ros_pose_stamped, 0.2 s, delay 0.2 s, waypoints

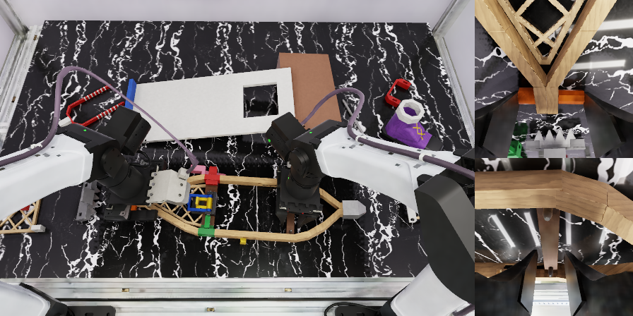R 204 -134 13, -5 3 -100, -9 -100 -2, 29. L 241 194 21, -2 -22 -97, -100 8 0, 71. Camera -10 -11 724, 45 -1 -89, 0 -100 1
right_pose: {position: {x: 0.2039, y: -0.1344, z: 0.0127}, orientation: {x: -0.999, y: 0.044, z: 0.024, w: 0.013}}
right_gripper: {position: 0.0294}
left_pose: {position: {x: 0.2408, y: 0.1941, z: 0.0207}, orientation: {x: 0.674, y: -0.730, z: 0.077, w: 0.082}}
left_gripper: {position: 0.0706}

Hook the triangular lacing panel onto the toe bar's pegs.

right_pose: {position: {x: 0.2035, y: -0.1349, z: 0.0228}, orientation: {x: -0.999, y: 0.039, z: 0.022, w: 0.011}}
left_gripper: {position: 0.0548}
